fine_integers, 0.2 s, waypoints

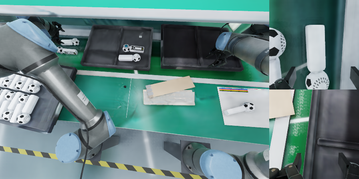R 587 -403 81, -3 37 -93, 99 14 2, 65. L 736 676 83, 40 -1 -92, 92 0 40, 88. Camera 82 5 760, 36 9 -93, 11 -99 -5
58685,-40271,8130,-18651,-21472,-3882,6528,73646,67591,8265,19919,19940,4080,8760

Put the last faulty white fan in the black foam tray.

46319,-51431,8011,-18853,-21195,-2431,6566,73646,67591,8265,19921,19931,4089,8753
